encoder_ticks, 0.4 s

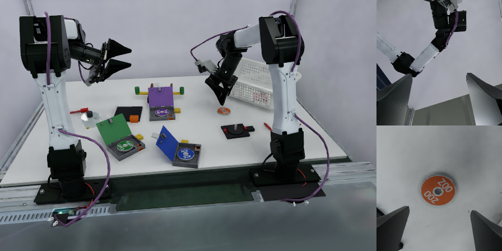R joints 13 112 88 -48 -12 -46, 405 -205 69, 23 26 -94, 86 -50 7, 78. L joints 3 103 89 -60 64 -83, 374 161 255, 16 -89 -43, 93 0 36, 72. Camera -575 52 607, 82 -9 -56, -11 -99 0
2199,3324,3047,1499,1914,1527,78,2083,3223,3066,1366,2775,1099,72

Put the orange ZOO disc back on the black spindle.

2186,3363,3032,1519,1883,1518,80,2083,3223,3066,1366,2775,1099,73
